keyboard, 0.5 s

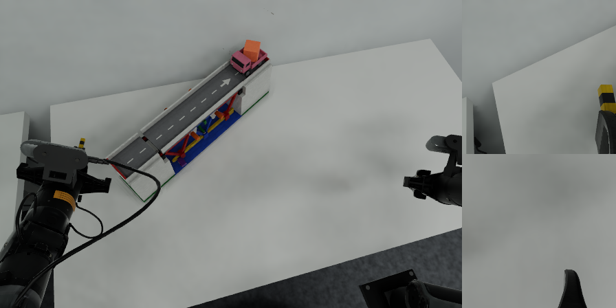R 405 615 220, 7 91 40, 99 0 -17, 44. L -293 538 254, -11 48 87, 94 34 -7, 7. Camera 740, 0 90 43, 100 0 0

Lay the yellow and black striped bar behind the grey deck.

L> d11 r4 w30 k3 q5 l2 x7
